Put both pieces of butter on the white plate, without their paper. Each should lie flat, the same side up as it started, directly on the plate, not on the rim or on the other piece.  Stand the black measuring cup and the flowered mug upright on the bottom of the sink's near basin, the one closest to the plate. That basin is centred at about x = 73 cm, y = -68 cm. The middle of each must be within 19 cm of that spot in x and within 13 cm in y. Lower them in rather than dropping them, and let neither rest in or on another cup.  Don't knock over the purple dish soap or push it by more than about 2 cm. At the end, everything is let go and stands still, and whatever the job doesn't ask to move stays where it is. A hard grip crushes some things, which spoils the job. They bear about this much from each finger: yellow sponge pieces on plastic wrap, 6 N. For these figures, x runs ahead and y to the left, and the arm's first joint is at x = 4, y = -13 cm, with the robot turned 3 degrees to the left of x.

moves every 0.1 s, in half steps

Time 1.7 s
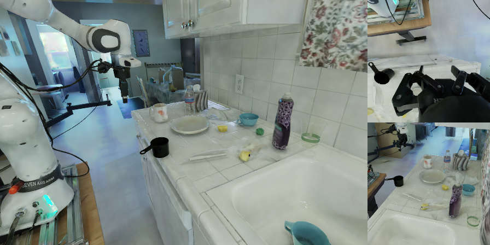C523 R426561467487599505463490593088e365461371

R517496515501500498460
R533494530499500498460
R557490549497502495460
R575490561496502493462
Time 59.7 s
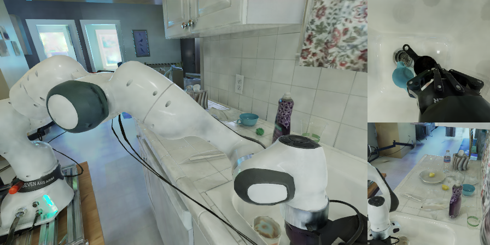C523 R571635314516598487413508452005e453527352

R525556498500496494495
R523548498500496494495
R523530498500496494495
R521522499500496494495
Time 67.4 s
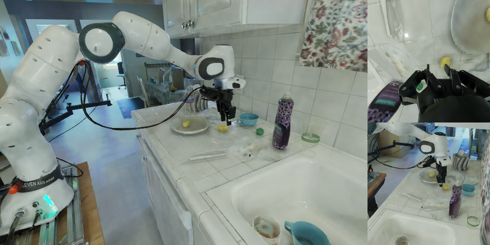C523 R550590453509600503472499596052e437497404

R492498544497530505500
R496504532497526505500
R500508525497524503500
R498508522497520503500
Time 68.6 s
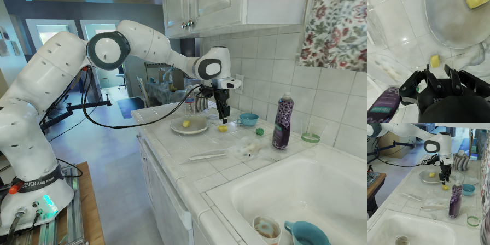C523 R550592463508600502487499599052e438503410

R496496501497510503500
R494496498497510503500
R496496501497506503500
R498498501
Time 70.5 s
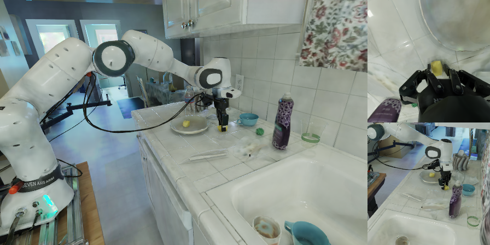C523 R549604462505600499493501600044e440509412

R504504501503502495486
R504498501503500495495
hold
hold
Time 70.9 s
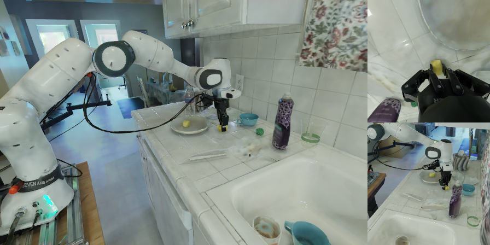C523 R550604463506600500494501600034e440509412

hold
R495500497
R492496498
R494494498
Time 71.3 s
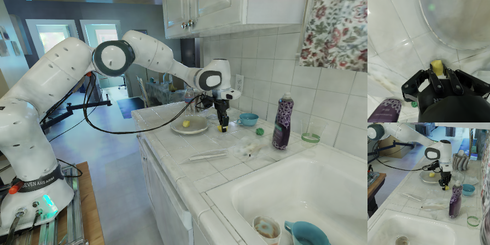C523 R550605462507600500494500600034e440508412

R494494500
R496496501500500500491
R498500501500500500491
R500502500500500500494
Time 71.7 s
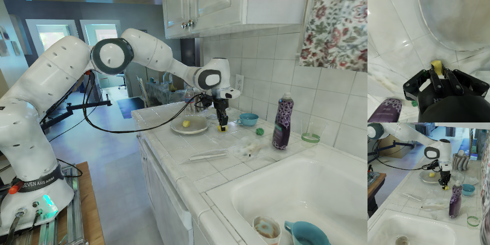C523 R549604463507600501494500600025e440507412

hold
R504502501
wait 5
R504488501
R504472501
R504448501
R502426499
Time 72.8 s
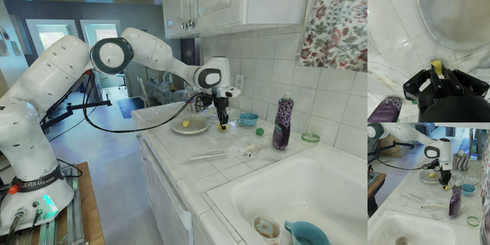C523 R550601463508600501494499600025e439506412

R497434495
R495454495
R494476492
R494492492
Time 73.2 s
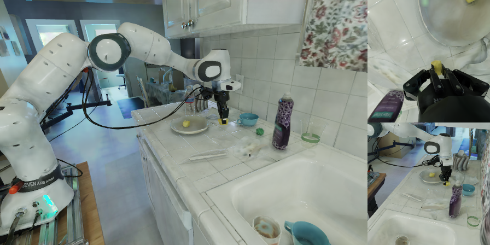C523 R550595463508600502494498600025e438504411

R494498492
R494498492
R497496495
R499494498
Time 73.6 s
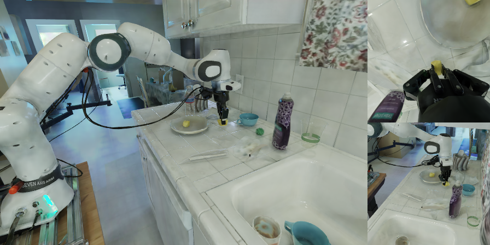C523 R549595463507600501494500600025e438504411

R500494500
R502496501
hold
hold
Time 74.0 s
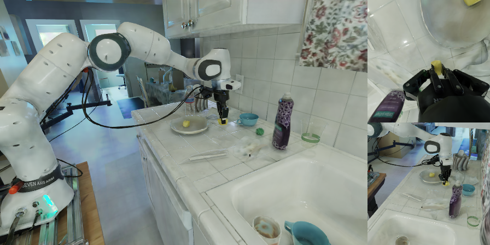C523 R549594463507600500494500600025e438504411

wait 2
R472498505500502500500
R443494512500506500500
R415488517501508498500
R397484522501508496500
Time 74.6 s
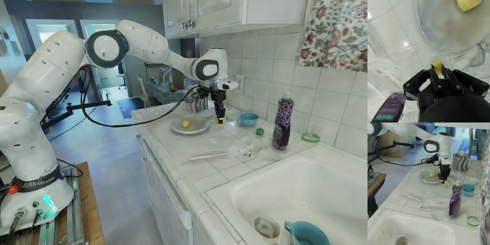C523 R544594465506600500497500600025e436500411

R385480521501508496500
R380480515501506496500
R381484510501506498500
R384486506
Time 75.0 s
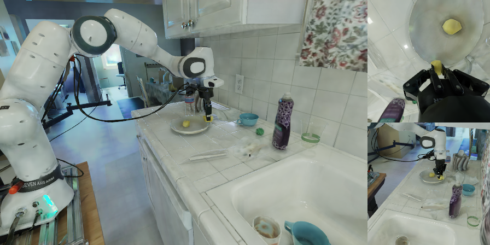C523 R529591470506600500500500600025e427490412

R416492498
R433512495
R448530492
R456540492
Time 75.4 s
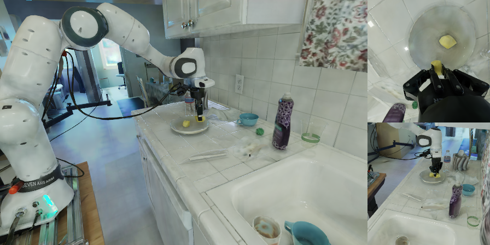C523 R520593471505600499500501600025e422485411

R462542496501502496500
R467534499
R477526500
R486520498
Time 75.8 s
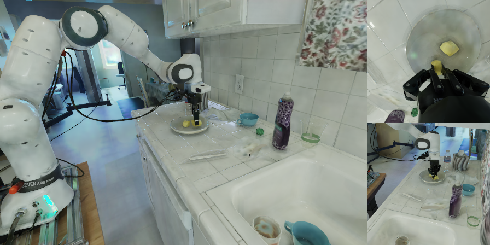C523 R516598472505600499501501600025e421485411

R490518497
R495518497
R494520498
R496522499
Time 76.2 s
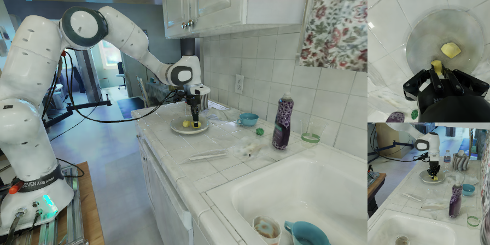C523 R515600471505600499501501600025e421485412

R498518501
R499514502
R501512502
R501510502
